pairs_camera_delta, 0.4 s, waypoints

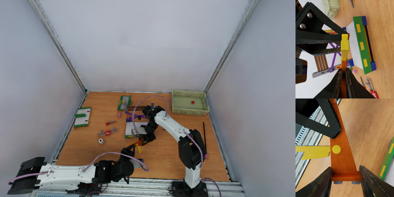R -37 265 754, -47 81 35, -40 -55 73, 41. L -86 281 715, 35 -40 85, -25 83 49, 7. Camera 895, 0 -63 -77

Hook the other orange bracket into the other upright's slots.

R: position x=+1 y=+1 z=+0 rotation rx=-0.1 ry=+0.3 rz=+0.0 grip=+18 | L: position x=-1 y=-1 z=+0 rotation rx=-0.4 ry=-0.3 rz=+0.2 grip=-7
